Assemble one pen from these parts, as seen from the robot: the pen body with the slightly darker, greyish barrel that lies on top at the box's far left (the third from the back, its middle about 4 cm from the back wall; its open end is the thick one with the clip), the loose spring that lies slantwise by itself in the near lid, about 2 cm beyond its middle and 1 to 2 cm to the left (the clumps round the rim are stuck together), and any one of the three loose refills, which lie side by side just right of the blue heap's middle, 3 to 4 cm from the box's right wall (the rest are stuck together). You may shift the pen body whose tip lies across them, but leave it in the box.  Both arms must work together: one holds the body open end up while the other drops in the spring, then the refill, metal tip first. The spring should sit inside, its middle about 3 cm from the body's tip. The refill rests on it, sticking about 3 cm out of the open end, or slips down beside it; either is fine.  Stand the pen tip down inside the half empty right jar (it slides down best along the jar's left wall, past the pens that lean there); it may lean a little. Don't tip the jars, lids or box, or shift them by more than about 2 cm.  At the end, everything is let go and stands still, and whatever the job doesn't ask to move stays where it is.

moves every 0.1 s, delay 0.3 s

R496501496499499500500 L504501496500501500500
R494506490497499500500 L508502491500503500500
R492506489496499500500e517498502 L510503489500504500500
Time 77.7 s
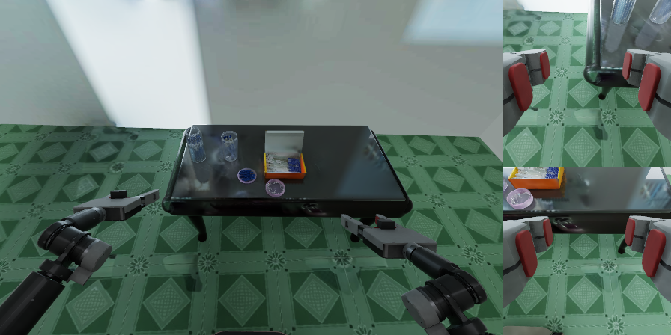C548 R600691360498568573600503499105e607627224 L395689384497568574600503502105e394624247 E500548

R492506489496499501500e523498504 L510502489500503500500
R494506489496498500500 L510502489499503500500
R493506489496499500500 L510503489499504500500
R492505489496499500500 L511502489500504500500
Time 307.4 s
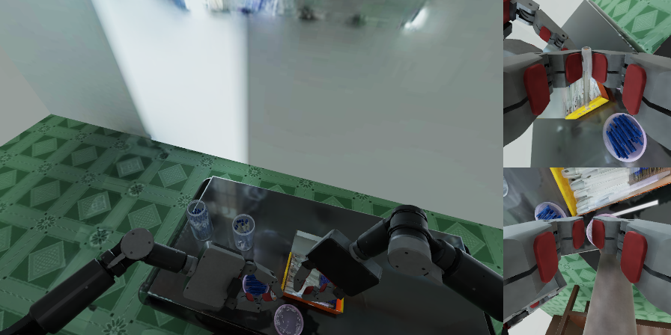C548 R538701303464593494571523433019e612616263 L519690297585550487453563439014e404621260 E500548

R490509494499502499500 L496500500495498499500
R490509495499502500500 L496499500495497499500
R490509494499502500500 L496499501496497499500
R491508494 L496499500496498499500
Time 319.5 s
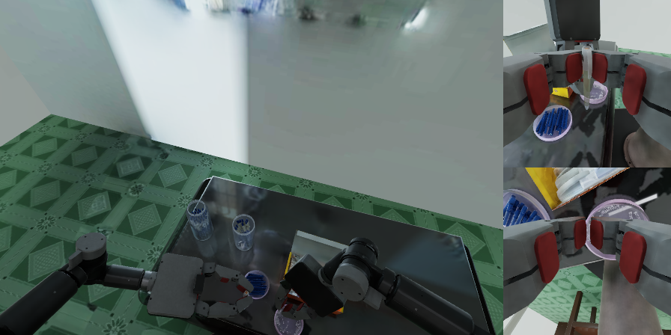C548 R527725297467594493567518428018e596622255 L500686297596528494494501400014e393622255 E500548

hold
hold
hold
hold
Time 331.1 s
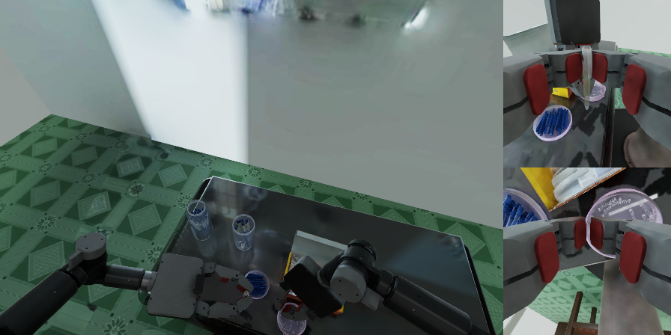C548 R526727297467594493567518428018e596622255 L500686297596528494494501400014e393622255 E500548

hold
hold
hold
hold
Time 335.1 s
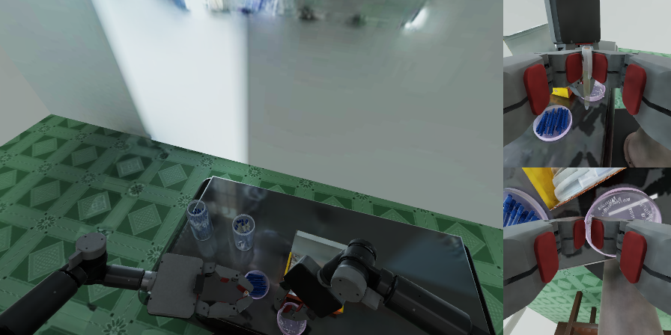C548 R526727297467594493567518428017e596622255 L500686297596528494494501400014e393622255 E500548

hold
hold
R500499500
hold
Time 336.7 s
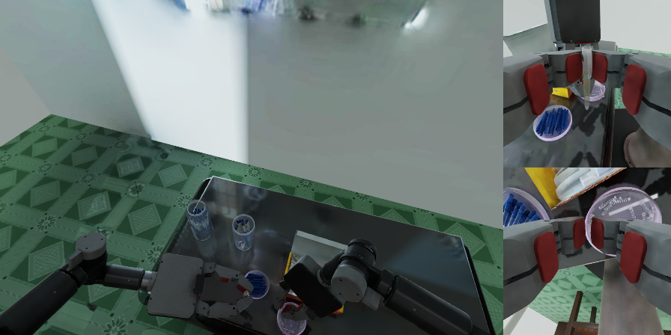C548 R526726297467594493567518428017e596622255 L500686297596528494494501400014e393622255 E500548

hold
R500499500
hold
hold
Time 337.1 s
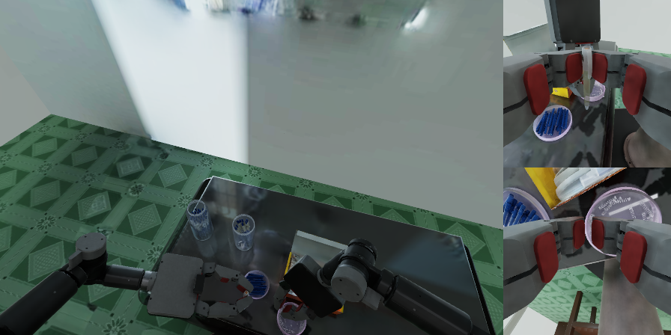C548 R526726297467594493567518428018e596622255 L500686297596528494494501400014e393622255 E500548

hold
hold
hold
hold
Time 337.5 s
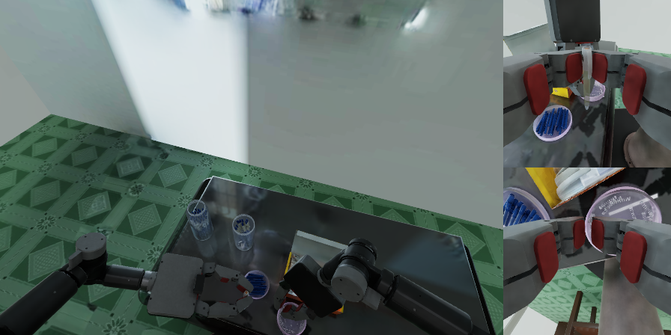C548 R526726297467594493567518428019e596622255 L500686297596528494494501400014e393622255 E500548

hold
hold
hold
hold
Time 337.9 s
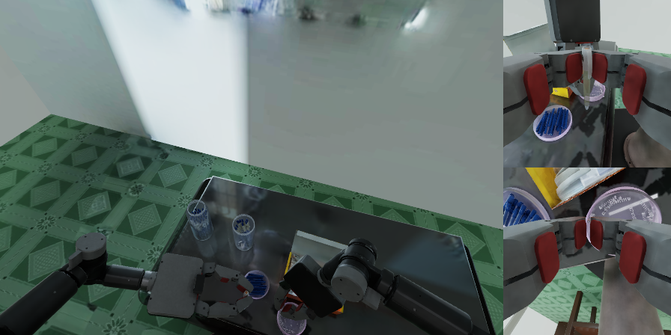C548 R526726297467594493567518428017e596622255 L500686297596528494494501400014e393622255 E500548

hold
hold
hold
hold
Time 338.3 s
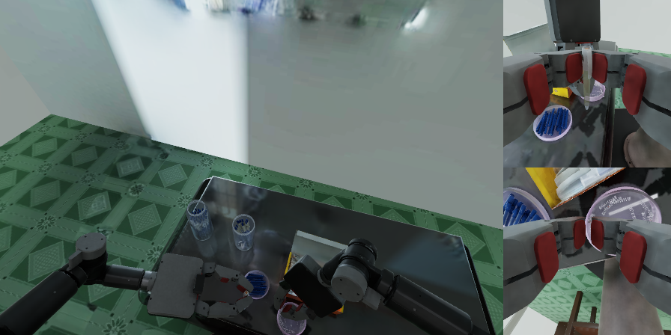C548 R526726297467594493567518428017e596622255 L500686297596528494494501400014e393622255 E500548

hold
hold
hold
hold
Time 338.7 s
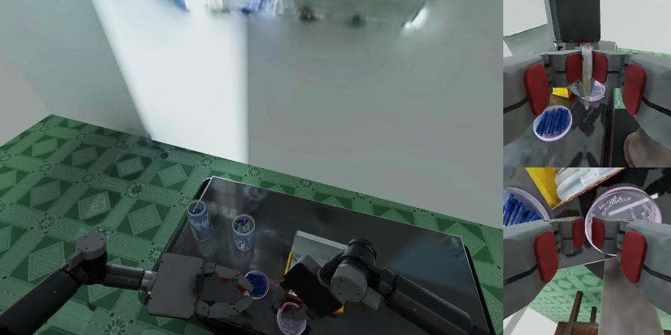C548 R526726297467594493567518428018e596622255 L500686297596528494494501400014e393622255 E500548

hold
hold
hold
hold
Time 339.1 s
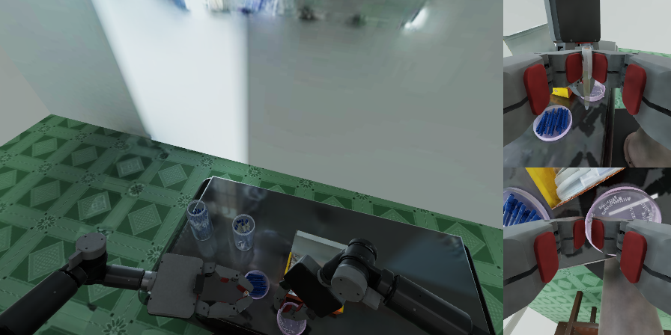C548 R526726297467594493567518428019e596622255 L500686297596528494494501400014e393622255 E500548

hold
hold
hold
hold
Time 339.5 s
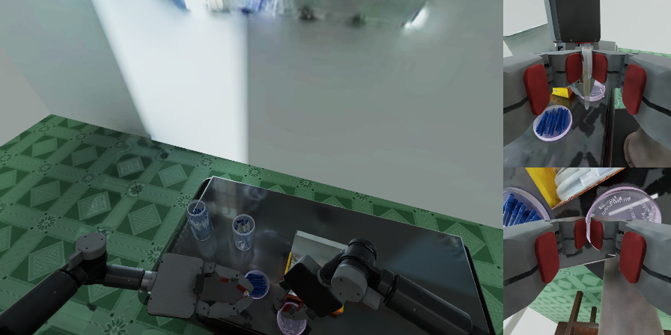C548 R526726297467594493567518428017e596622255 L500686297596528494494501400014e393622255 E500548

hold
hold
hold
hold
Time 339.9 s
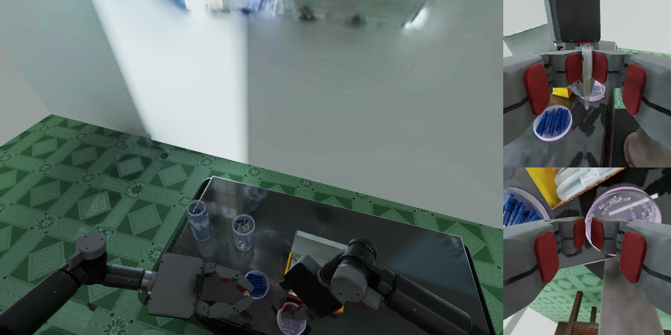C548 R526726297467594493567518428016e596622255 L500686297596528494494501400014e393622255 E500548

hold
hold
hold
hold
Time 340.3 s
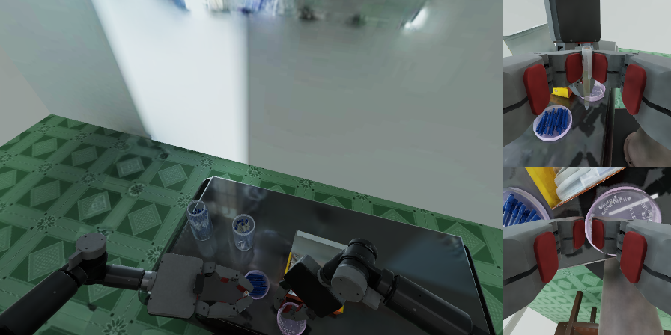C548 R526726297467594493567518428019e596622255 L500686297596528494494501400014e393622255 E500548

hold
hold
hold
hold
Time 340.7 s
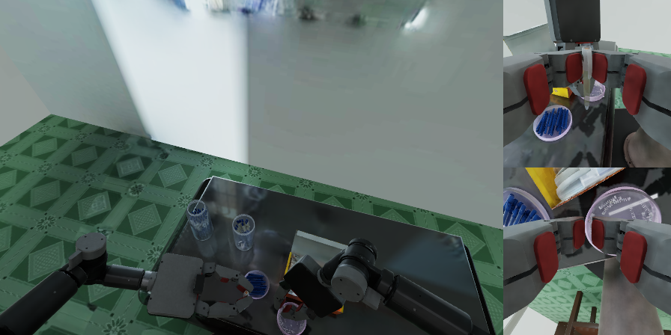C548 R526726297467594493567518428019e596622255 L500686297596528494494501400014e393622255 E500548

hold
hold
hold
hold
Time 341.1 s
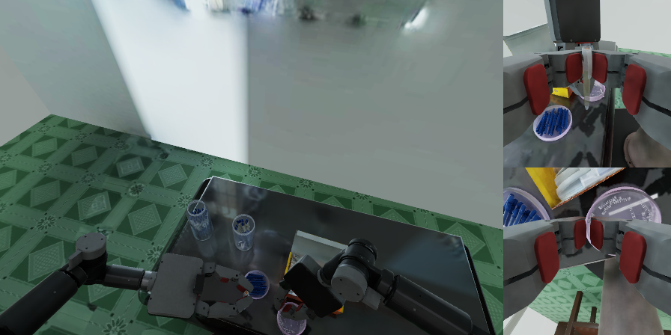C548 R526726297467594493567518428018e596622255 L500686297596528494494501400014e393622255 E500548

hold
hold
hold
hold
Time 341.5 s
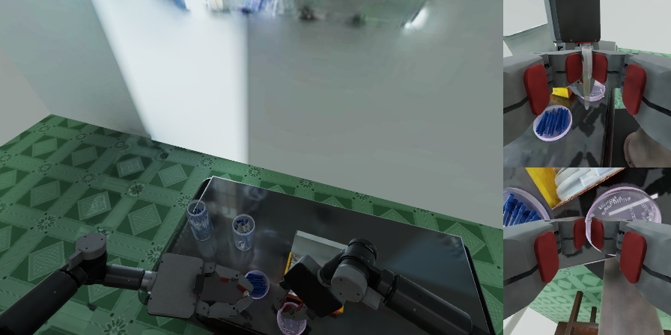C548 R526726297467594493567518428016e596622255 L500686297596528494494501400014e393622255 E500548

hold
hold
hold
hold
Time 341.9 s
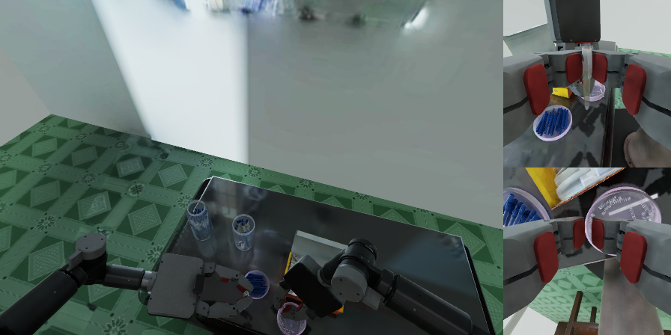C548 R526726297467594493567518428018e596622255 L500686297596528494494501400014e393622255 E500548

hold
hold
hold
hold
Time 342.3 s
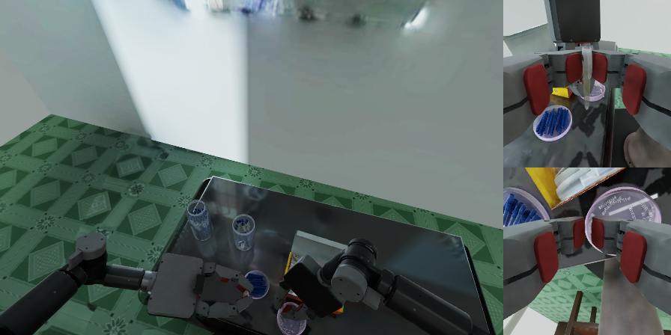C548 R526726297467594493567518428019e596622255 L500686297596528494494501400014e393622255 E500548

hold
hold
hold
hold
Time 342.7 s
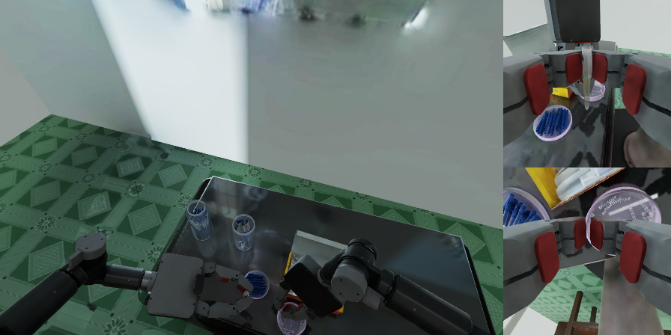C548 R526726297467594493567518428018e596622255 L500686297596528494494501400014e393622255 E500548

hold
hold
hold
hold
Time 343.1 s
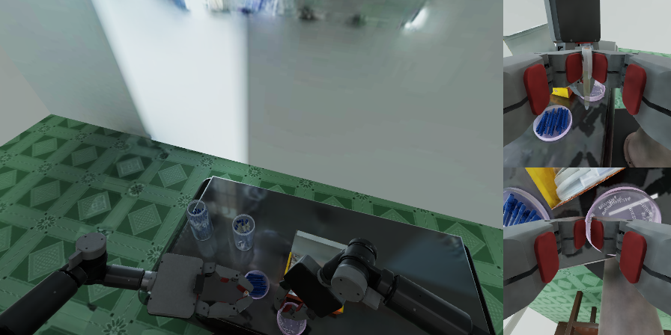C548 R526726297467594493567518428016e596622255 L500686297596528494494501400014e393622255 E500548

hold
hold
hold
hold
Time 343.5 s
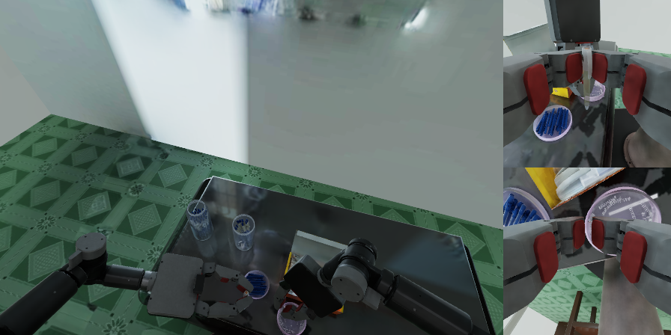C548 R526726297467594493567518428018e596622255 L500686297596528494494501400014e393622255 E500548

hold
hold
hold
hold
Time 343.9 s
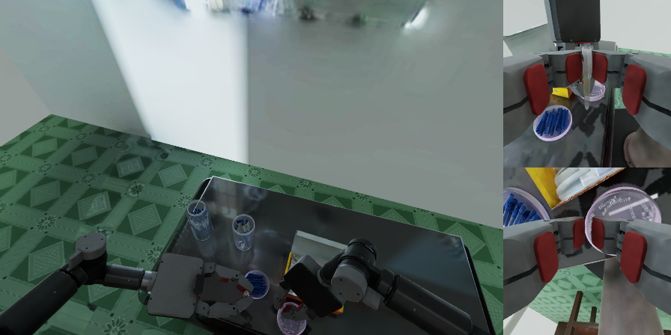C548 R526726297467594493567518428019e596622255 L500686297596528494494501400014e393622255 E500548

hold
hold
hold
hold
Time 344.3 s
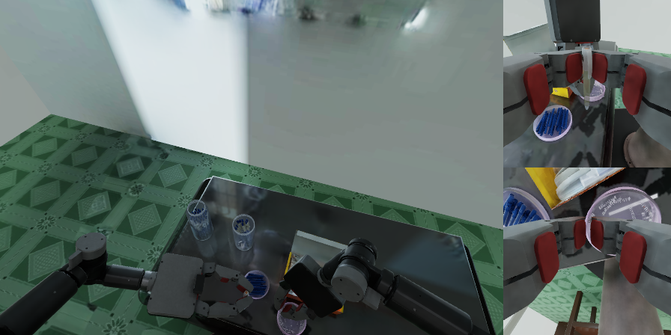C548 R526726297467594493567518428019e596622255 L500686297596528494494501400014e393622255 E500548

hold
hold
hold
hold
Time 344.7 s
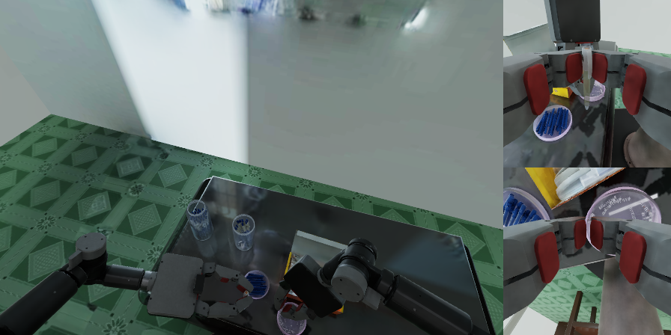C548 R526726297467594493567518428017e596622255 L500686297596528494494501400014e393622255 E500548

hold
hold
hold
hold
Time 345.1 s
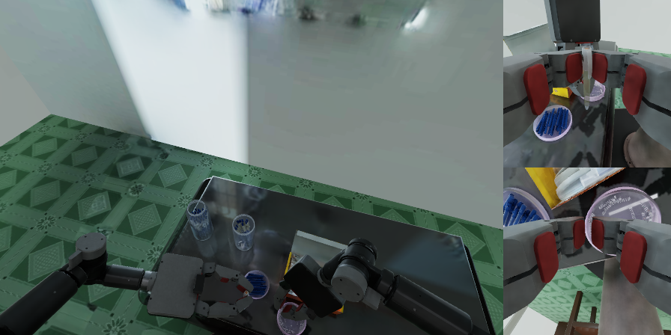C548 R526726297467594493567518428018e596622255 L500686297596528494494501400014e393622255 E500548

hold
hold
hold
hold
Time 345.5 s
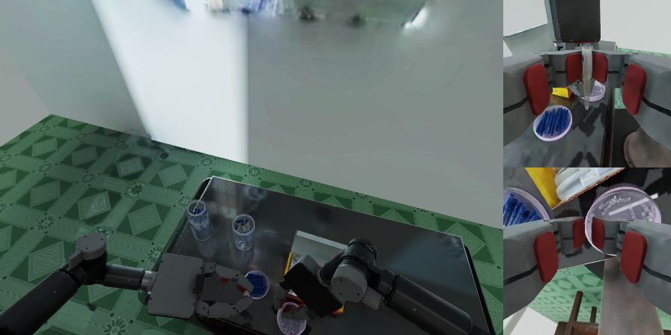C548 R526726297467594493567518428019e596622255 L500686297596528494494501400014e393622255 E500548

hold
hold
hold
hold
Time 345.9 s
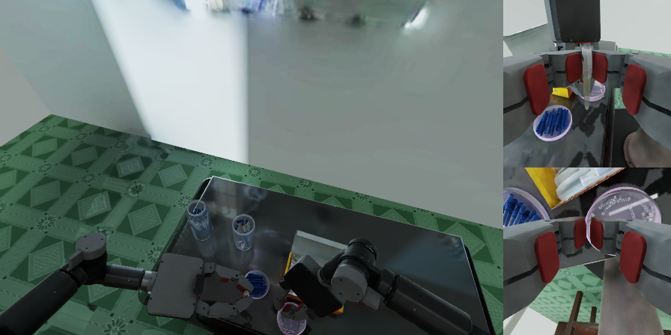C548 R526726297467594493567518428019e596622255 L500686297596528494494501400014e393622255 E500548

hold
hold
hold
hold
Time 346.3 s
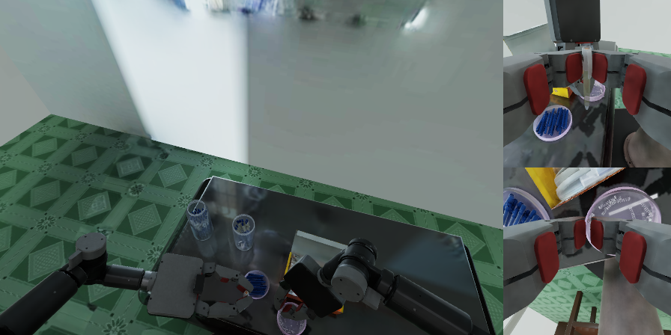C548 R526726297467594493567518428016e596622255 L500686297596528494494501400014e393622255 E500548

hold
hold
hold
hold
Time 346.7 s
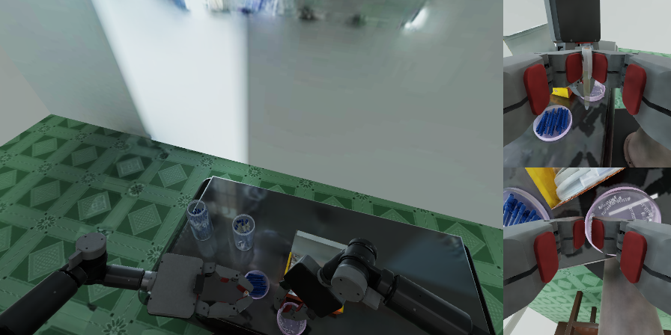C548 R526726297467594493567518428017e596622255 L500686297596528494494501400014e393622255 E500548

hold
hold
R501501500
hold
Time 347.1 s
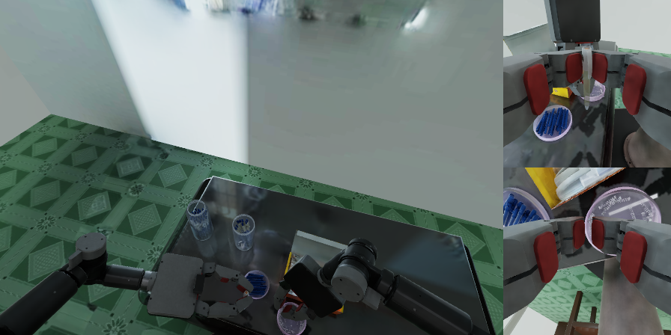C548 R526726297467594493567518428019e596622255 L500686297596528494494501400014e393622255 E500548

hold
hold
hold
hold
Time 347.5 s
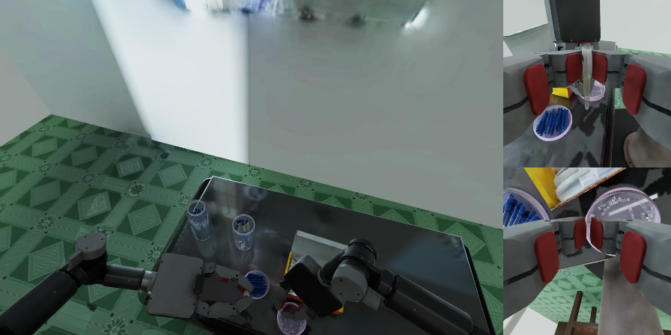C548 R526726297467594493567518428019e596622255 L500686297596528494494501400014e393622255 E500548

hold
hold
hold
hold
